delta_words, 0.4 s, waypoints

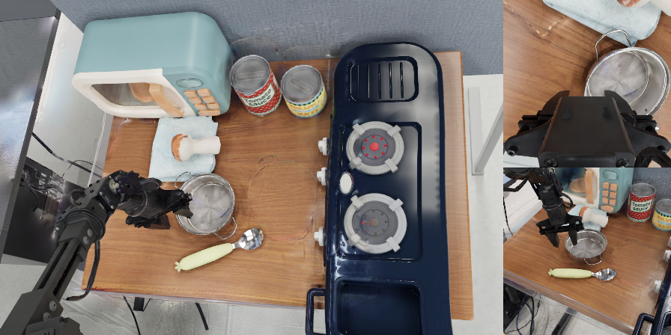R -314 697 185, 15 99 5, 93 -16 34, 31. Camera 741, -25 91 33, 97 26 0

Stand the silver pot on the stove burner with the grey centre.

R right 5 down 27 away 1 tipaway 0 close 31
